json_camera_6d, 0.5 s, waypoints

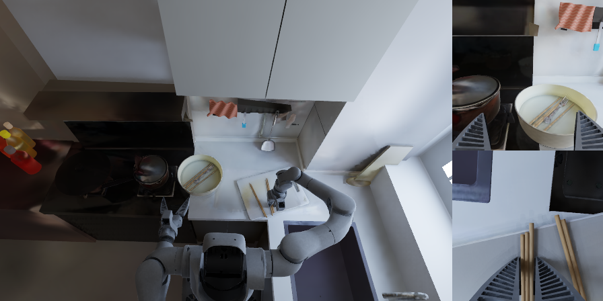R 282 338 1453, -2 57 82, -100 5 -6, 19. L -263 257 1243, 2 -59 81, 100 1 -2, 119. Camera 1412, 2 -57 -82
{"right": {"position": [0.282, 0.338, 1.453], "rotation": [0.075, 0.824, -0.562, -0.997, 0.048, -0.062], "gripper": 0.019}, "left": {"position": [-0.263, 0.257, 1.243], "rotation": [-0.003, -0.806, -0.591, 1.000, 0.007, -0.015], "gripper": 0.119}}

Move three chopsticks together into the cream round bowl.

{"right": {"position": [0.282, 0.338, 1.453], "rotation": [0.074, 0.823, -0.564, -0.997, 0.048, -0.062], "gripper": 0.012}, "left": {"position": [-0.263, 0.257, 1.243], "rotation": [-0.003, -0.806, -0.591, 1.000, 0.007, -0.015], "gripper": 0.119}}
